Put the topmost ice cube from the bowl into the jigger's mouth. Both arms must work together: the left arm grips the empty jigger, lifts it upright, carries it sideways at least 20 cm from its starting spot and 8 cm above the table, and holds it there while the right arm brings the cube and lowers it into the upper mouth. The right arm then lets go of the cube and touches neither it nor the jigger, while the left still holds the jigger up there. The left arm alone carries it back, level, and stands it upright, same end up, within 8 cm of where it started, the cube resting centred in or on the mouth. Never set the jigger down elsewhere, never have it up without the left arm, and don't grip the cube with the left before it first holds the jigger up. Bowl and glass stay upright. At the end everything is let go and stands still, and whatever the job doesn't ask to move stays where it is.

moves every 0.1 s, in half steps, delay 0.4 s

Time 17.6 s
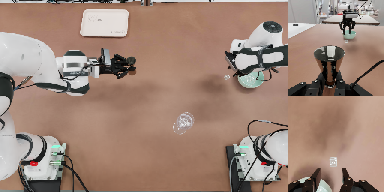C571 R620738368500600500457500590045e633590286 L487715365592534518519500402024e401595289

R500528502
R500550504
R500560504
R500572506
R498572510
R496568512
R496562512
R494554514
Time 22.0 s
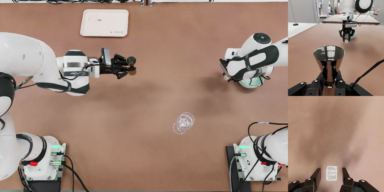C571 R620755369500600500457500590045e629596302 L487716365592534518519501402024e401595289

R500502500498500498477
R500502500498500498477
R500502502500500498477
hold
hold
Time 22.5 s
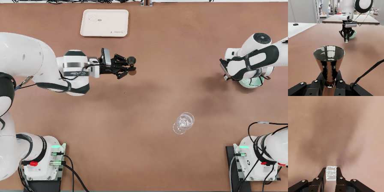C571 R620755369499600500457500590022e629596302 L487716365592534518519501402024e401595289

hold
hold
R502470502
R500440502
R478404502500508502490
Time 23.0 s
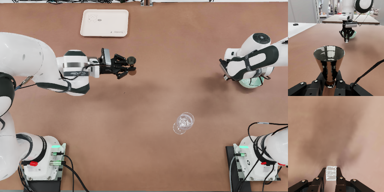C571 R620755368500600500457500590022e629596301 L487716365592534518519501402024e401595289

R454374498500514502490
R412368494502526502490
R378372490502536502490
R356384488502542502490
R348396490502544500490
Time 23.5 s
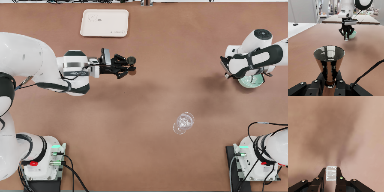C571 R619749369501600499459501591022e630594297 L487716365592534518519501402024e401595289

R350402494502544500490
R352406498500544500490
R352406500500544500490
R350406502500546502490
R348406502500546502490
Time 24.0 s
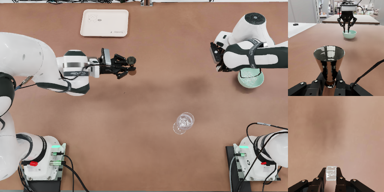C571 R595725368500600500483500599022e631588280 L487716365592534518519501402024e401595289

R346408502498546502490
R338418502498546502490
R330428506496546502490
R320450510496548502490
R312468514494548502490
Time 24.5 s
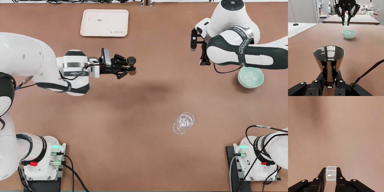C571 R568706367501600501514499599022e628588277 L487716365592534518519501402024e401595289

R304488516494552502490
R300500516494552502490
R296514516494554502490
R294524514492552504490
R304530514492550504490
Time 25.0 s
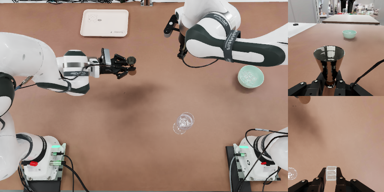C571 R539689364501600503546497589022e621590281 L487716365592534518519501402024e401595289

R314532514492546504490
R340530514494538502490
R360526514494532502490
R392524514494522504490
R416522514494516504490
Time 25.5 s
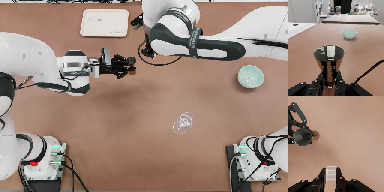C571 R507688364501600503575497566022e605600295 L487716365592534518519501402024e401595289

R444520514496508504490
R462518510496504502490
R474518506
R478518504
R478520502
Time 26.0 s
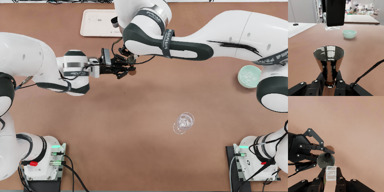C571 R488689364501600502586498551022e591612302 L487716365592534518519501402024e401595289

R480522502496498504490
R480522502496498502490
R484516500
R486508500
R492500498
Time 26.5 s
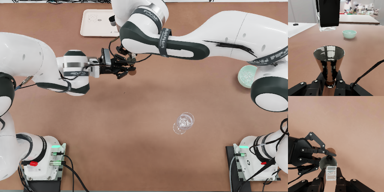C571 R486689365501600502587498549022e589614303 L487716365592534518519500402024e401595289

R498494496
R502492496
R504494496
R506496496
R508498496
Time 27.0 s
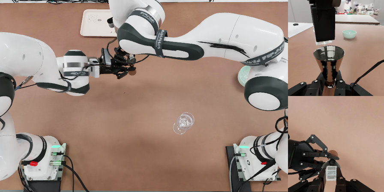C571 R483693366501600501587499549022e586618305 L487716365592534518519500402024e401595289

R508498496
R506498496
R506498498
R506498498
R506498498
